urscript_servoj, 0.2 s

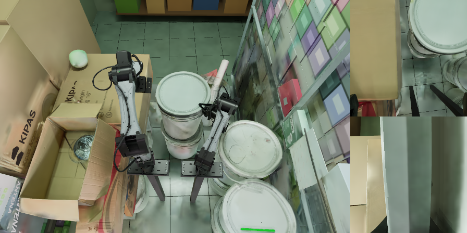R joints -23 157 58 79 -73 70, 428 -143 904, 62 77 -10, -7 -7 -99, 20. L joints 12 77 97 -83 7 12, 278 173 1280, 46 -3 -89, -3 -100 2, 98. Camera -314 -40 2060, 49 4 -87, 5 -100 -2
servoj([-0.4075, 2.7450, 1.0098, 1.3715, -1.2816, 1.2254]) # right
rq_move(204) # right
servoj([0.2111, 1.3525, 1.6959, -1.4533, 0.1243, 0.2014]) # left
rq_move(0) # left

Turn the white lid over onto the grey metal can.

servoj([-0.4100, 2.7388, 1.0060, 1.3517, -1.2685, 1.2225]) # right
rq_move(219) # right
